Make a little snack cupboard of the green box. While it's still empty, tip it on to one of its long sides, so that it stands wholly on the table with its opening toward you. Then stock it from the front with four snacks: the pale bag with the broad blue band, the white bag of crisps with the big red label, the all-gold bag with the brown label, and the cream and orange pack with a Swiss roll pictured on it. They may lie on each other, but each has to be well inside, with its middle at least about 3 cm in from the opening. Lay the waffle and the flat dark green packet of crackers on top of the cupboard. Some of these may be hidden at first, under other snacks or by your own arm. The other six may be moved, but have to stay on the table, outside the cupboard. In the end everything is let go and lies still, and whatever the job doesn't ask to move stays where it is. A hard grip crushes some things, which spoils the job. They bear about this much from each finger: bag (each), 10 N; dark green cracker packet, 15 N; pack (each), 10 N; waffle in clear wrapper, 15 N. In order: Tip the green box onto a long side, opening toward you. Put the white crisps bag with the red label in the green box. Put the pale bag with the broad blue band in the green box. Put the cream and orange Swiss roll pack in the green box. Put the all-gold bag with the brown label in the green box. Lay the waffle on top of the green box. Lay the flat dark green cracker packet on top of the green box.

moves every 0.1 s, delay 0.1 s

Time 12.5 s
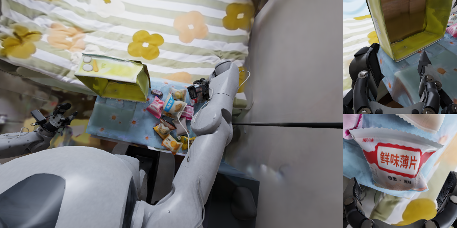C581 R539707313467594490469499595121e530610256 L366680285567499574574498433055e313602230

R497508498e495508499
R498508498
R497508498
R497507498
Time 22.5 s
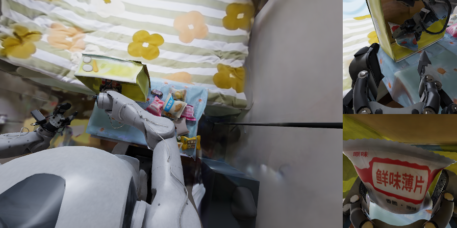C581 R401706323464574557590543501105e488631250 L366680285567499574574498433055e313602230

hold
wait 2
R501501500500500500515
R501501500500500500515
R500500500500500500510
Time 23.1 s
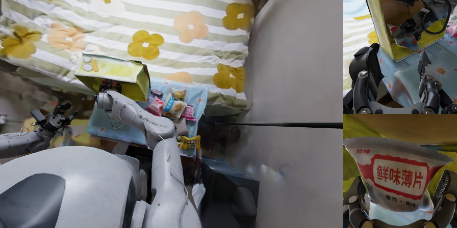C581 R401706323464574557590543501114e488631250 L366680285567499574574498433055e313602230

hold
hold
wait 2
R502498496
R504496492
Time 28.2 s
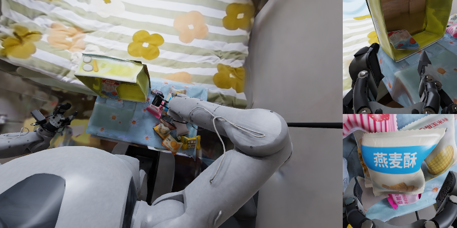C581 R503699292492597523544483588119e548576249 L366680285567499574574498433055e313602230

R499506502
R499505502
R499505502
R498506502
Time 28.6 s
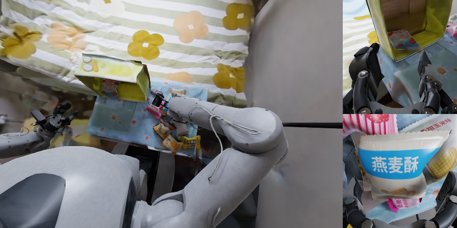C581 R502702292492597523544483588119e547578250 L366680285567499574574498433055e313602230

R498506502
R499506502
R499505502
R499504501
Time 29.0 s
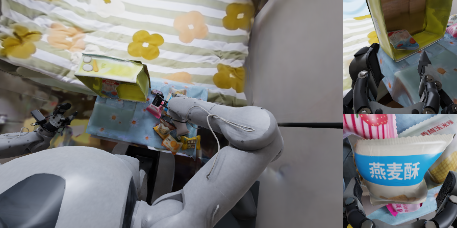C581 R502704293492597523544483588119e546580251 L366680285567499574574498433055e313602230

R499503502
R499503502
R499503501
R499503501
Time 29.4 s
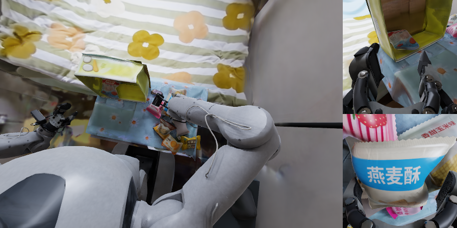C581 R502706293492597523544483588119e546581252 L366680285567499574574498433055e313602230

R499503502
R499503502
R499503501e502506499
R499503501e502506499
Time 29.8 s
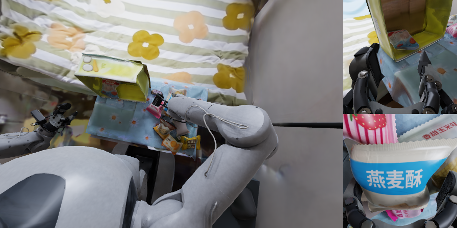C581 R502707294492597524544482588119e545582252 L366680285567499574574498433055e313602230

R501504501
R501502500
hold
hold
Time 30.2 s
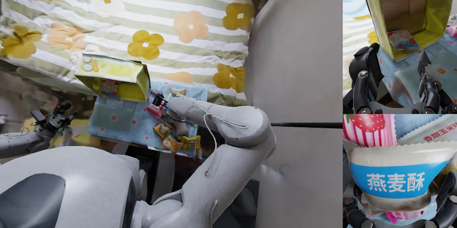C581 R502708294492597524544482588119e545584252 L366680285567499574574498433055e313602230

hold
R500500500500500499495
R500500500500500499495
R499500500500500500494
R500500499500500500494
R500500499500500500494
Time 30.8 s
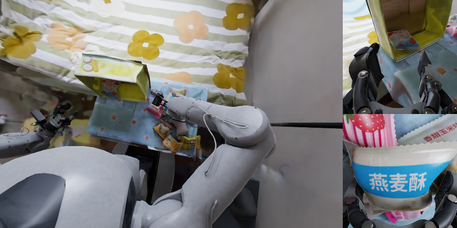C581 R502708294492597524544482588114e545584252 L366680285567499574574498433055e313602230

R500500500500500500494
R501500500500500500494
R501500500500500500494
R501500500500500500494
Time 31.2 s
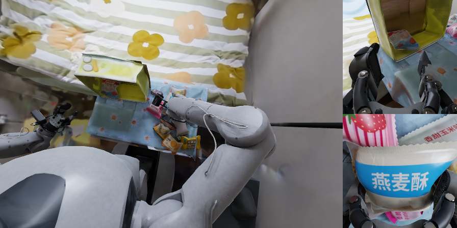C581 R502708294492597524544482588108e545584252 L366680285567499574574498433055e313602230

R501501500500500500494
R500501499500500500494
R500501499500500500494
R500501498500500500507
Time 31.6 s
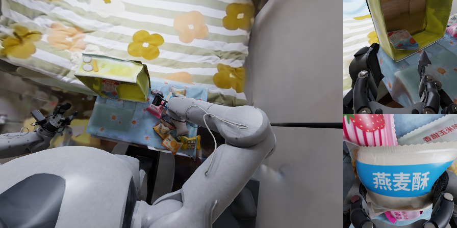C581 R502708294492597524544481588105e545583252 L366680285567499574574498433055e313602230

hold
R500501498
R500501498
R501497498
R501493498
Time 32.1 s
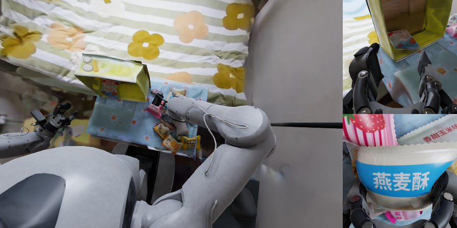C581 R501708294492597525544481588104e545583252 L366680285567499574574498433055e313602230

R501484498
R502476499
R502475500
R502477501
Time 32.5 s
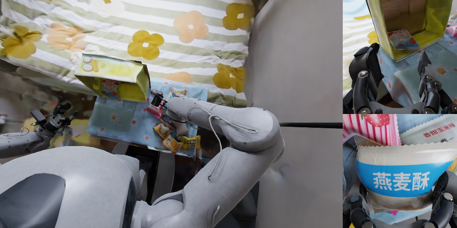C581 R502701293492597524543482588104e547579250 L366680285567499574574498433055e313602230

R501484501
R501489501
R501494501e505500495
R501497501e504502497
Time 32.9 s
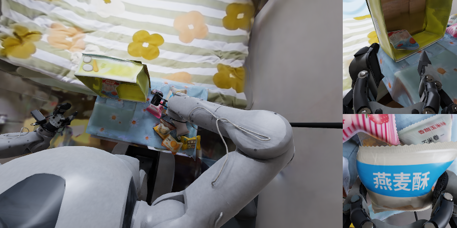C581 R502696293492597524544482588104e549575248 L366680285567499574574498433055e313602230

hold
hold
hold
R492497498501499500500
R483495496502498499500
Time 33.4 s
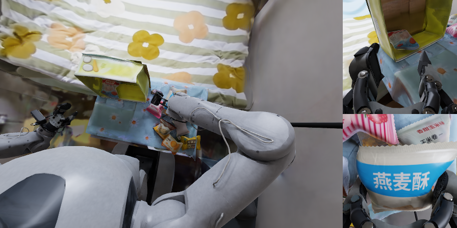C581 R502695293492597524544481588104e549576248 L366680285567499574574498433055e313602230

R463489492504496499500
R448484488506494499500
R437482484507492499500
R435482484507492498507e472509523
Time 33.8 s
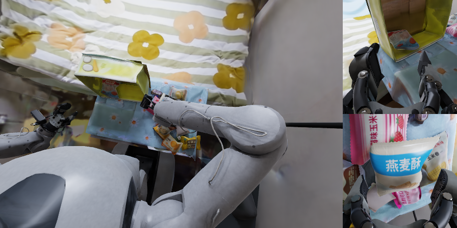C581 R487691290493595531540474588102e544575253 L366680285567499574574498433055e313602230

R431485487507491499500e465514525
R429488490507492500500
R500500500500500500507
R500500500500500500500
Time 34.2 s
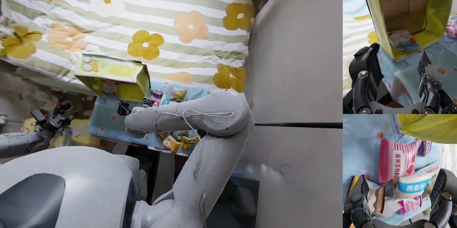C581 R465685286491592539531465588100e531579261 L366680285567499574574498433055e313602230

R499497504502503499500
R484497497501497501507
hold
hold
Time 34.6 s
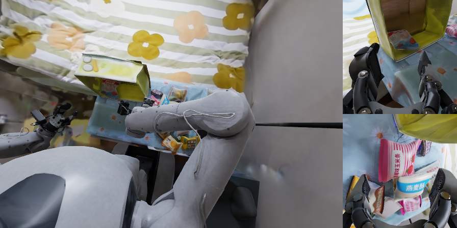C581 R465685286492591540532464588096e532579261 L366680285567499574574498433055e313602230

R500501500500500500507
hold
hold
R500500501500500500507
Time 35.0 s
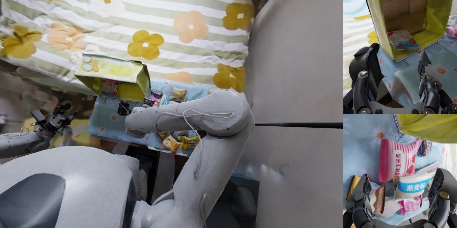C581 R464685286492591540532465588094e531579261 L366680285567499574574498433055e313602230

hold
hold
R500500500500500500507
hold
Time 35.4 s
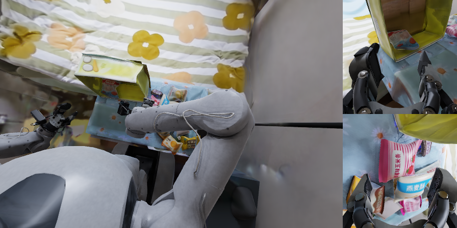C581 R464685286492591540532464588091e531579261 L366680285567499574574498433055e313602230

hold
R500500500500500500507
hold
hold
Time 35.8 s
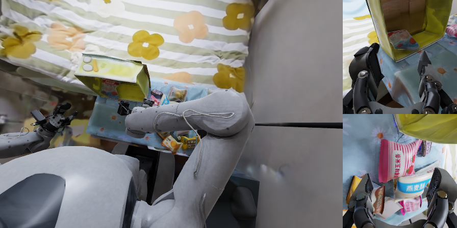C581 R464685286492591540532464588088e531579261 L366680285567499574574498433055e313602230

R500500500500500500507
hold
hold
R500500500500500500507
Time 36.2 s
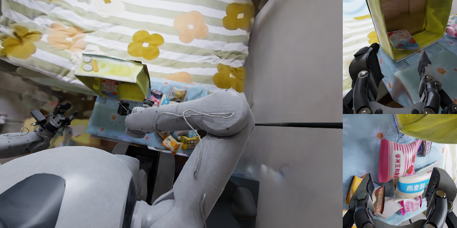C581 R464685286492591540532464588085e531579261 L366680285567499574574498433055e313602230

hold
hold
R500500500500500500507
hold
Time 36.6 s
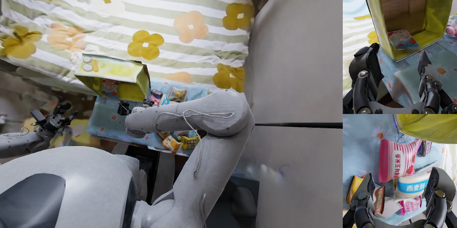C581 R464685286492591540532464588082e531579261 L366680285567499574574498433055e313602230

hold
R500500500500500500507
hold
hold
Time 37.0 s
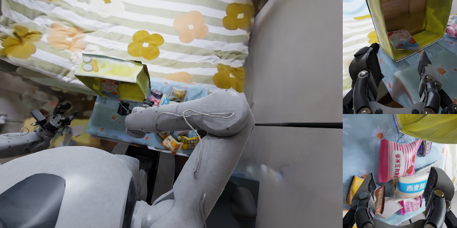C581 R464685286492591540532464588079e531579261 L366680285567499574574498433055e313602230

R500500500500500500507
hold
hold
R500500500500500500507
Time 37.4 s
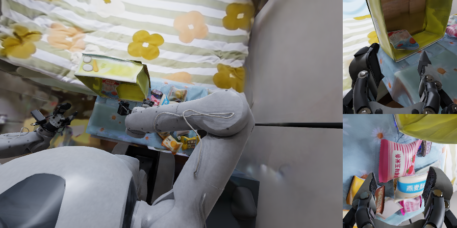C581 R464685286492591540532464588076e531579261 L366680285567499574574498433055e313602230

hold
hold
R500500500500500500507
hold
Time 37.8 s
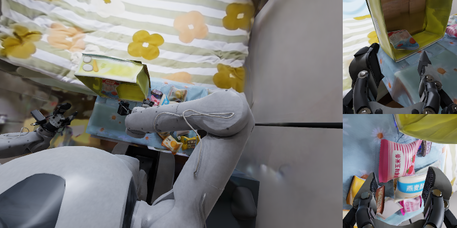C581 R464685286492591540532464588073e531579261 L366680285567499574574498433055e313602230

hold
R500500500500500500507
hold
hold
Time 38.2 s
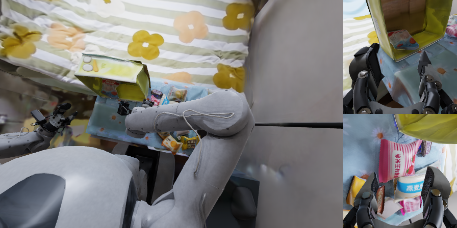C581 R464685286492591540532464588070e531579261 L366680285567499574574498433055e313602230

R500500500500500500507
hold
hold
R500500500500500500507
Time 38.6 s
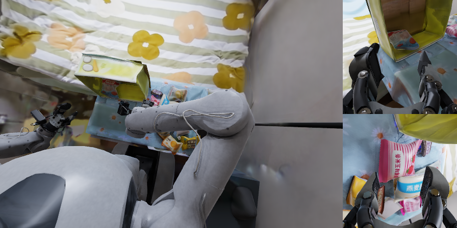C581 R464685286492591540532464588067e531579261 L366680285567499574574498433055e313602230

hold
hold
R500500500500500500507
hold
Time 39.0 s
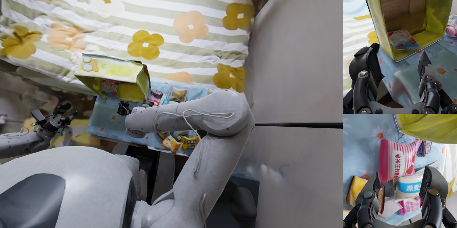C581 R464685286492591540532464588064e531579261 L366680285567499574574498433055e313602230

hold
R500500500500500500507
hold
hold
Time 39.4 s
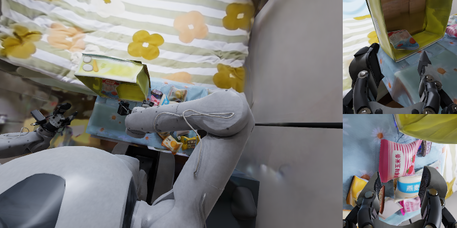C581 R464685286492591540532464588061e531579261 L366680285567499574574498433055e313602230

R500500500500500500507
hold
hold
R500500500500500500507
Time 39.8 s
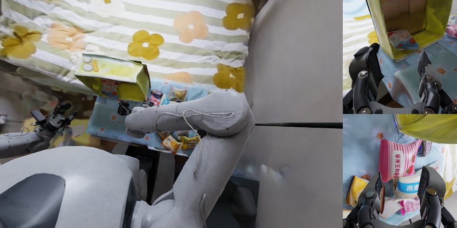C581 R464685286492591540532464588058e531579261 L366680285567499574574498433055e313602230

hold
hold
R500500500500500500507
hold
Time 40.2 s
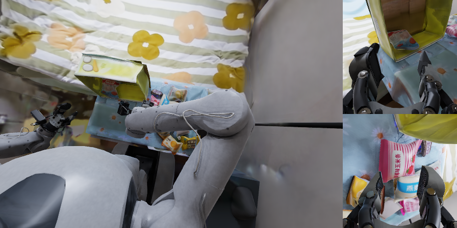C581 R464685286492591540532464588055e531579261 L366680285567499574574498433055e313602230

hold
R500500500500500500507
hold
hold
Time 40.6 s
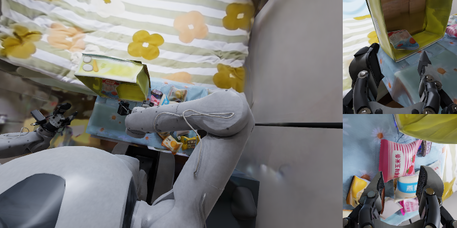C581 R464685286492591540532464588052e531579261 L366680285567499574574498433055e313602230

R500500500500500500507
hold
hold
R500500500500500500507
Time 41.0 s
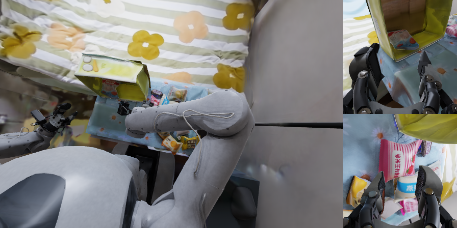C581 R464685286492591540532464588049e531579261 L366680285567499574574498433055e313602230

hold
hold
R500500500500500500507
hold
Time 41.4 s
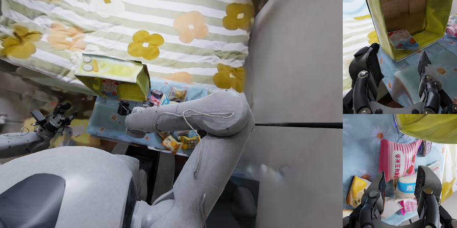C581 R464685286492591540532464588046e531579261 L366680285567499574574498433055e313602230

hold
R500500500500500500507
hold
hold
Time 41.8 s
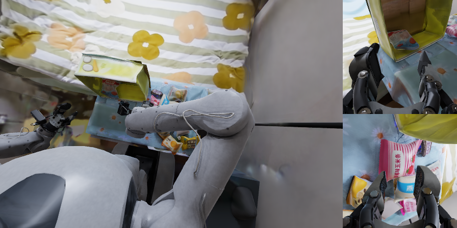C581 R464685286492591540532464588043e531579261 L366680285567499574574498433055e313602230

R500500500500500500507
hold
hold
R500500500500500500507
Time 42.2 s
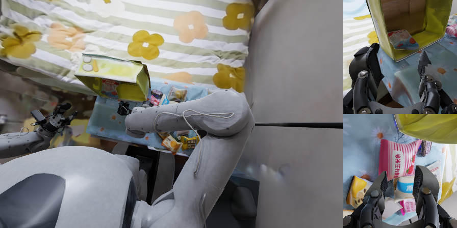C581 R464685286492591540532464588040e531579261 L366680285567499574574498433055e313602230

hold
hold
R500500500500500500507
hold
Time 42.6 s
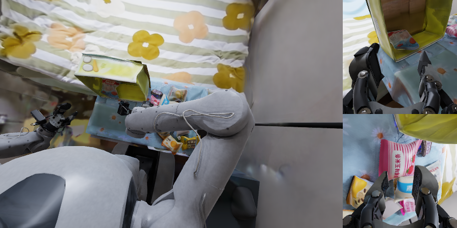C581 R464685286492591540532464588037e531579261 L366680285567499574574498433055e313602230

hold
R500500500500500500507
hold
hold
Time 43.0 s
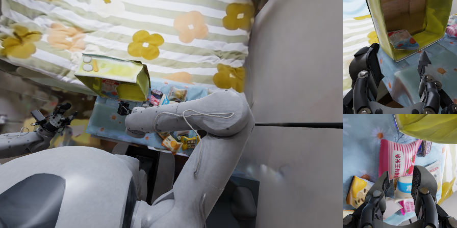C581 R464685286492591540532464588034e531579261 L366680285567499574574498433055e313602230

R500500500500500500507
hold
hold
R500500500500500500507
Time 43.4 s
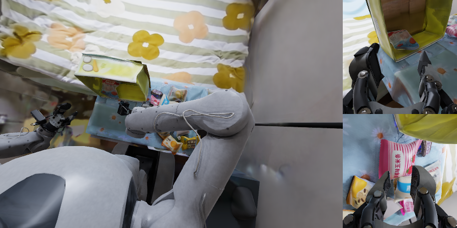C581 R464685286492591540532464588031e531579261 L366680285567499574574498433055e313602230

hold
hold
R500500500500500500507
hold
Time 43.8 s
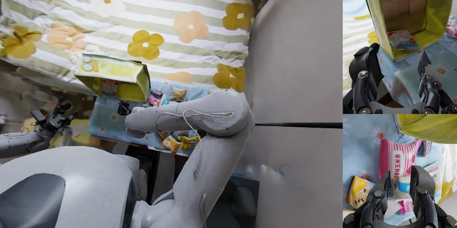C581 R464685286492591540532464588028e531579261 L366680285567499574574498433055e313602230

hold
R500500500500500500507
hold
hold
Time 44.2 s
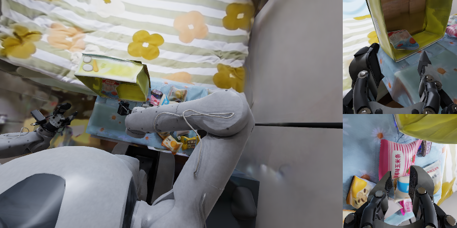C581 R464685286492591540532464588025e531579261 L366680285567499574574498433055e313602230

R500500500500500500507
hold
hold
R500500500500500500507
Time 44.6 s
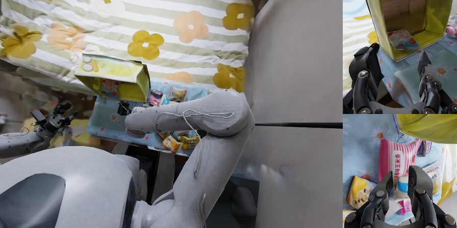C581 R464685286492591540532464588022e531579261 L366680285567499574574498433055e313602230

hold
hold
R500500500500500500507
hold
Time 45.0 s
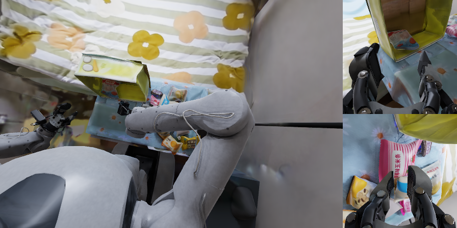C581 R464685286492591540532464588020e531579261 L366680285567499574574498433055e313602230

hold
R500500500500500500507
hold
hold
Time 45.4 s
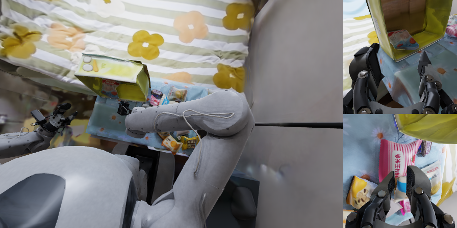C581 R464685286492591540532464588016e531579261 L366680285567499574574498433055e313602230

R500500500500500500507
hold
hold
R500500500500500500507
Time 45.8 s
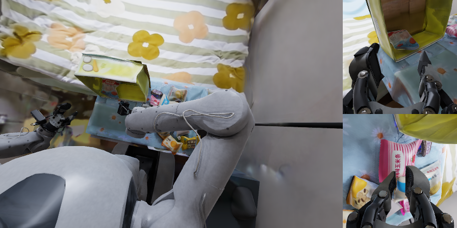C581 R464685286492591540532464588013e531579261 L366680285567499574574498433055e313602230

hold
hold
R500500500500500500507
hold
